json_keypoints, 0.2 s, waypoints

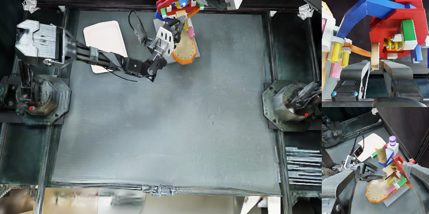R 224 -92 362, 24 85 -46, 94 -33 -12, 69. L 238 -48 202, 87 -49 1, -1 0 100, 14. Camera -284 22 937, 28 0 -96, 2 -100 1
{"right": {"points": [195.1, -193.9, 416.9, 182.6, -76.9, 366.7, 265.8, -106.1, 356.4]}, "left": {"points": [132.9, 10.6, 200.6, 237.5, -47.8, 219.1, 237.9, -47.9, 185.2]}}

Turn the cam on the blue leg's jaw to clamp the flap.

{"right": {"points": [177.3, -195.5, 382.1, 181.4, -72.1, 347.9, 260.3, -111.3, 332.8]}, "left": {"points": [132.8, 10.5, 200.6, 237.6, -47.7, 212.2, 237.9, -47.8, 192.2]}}
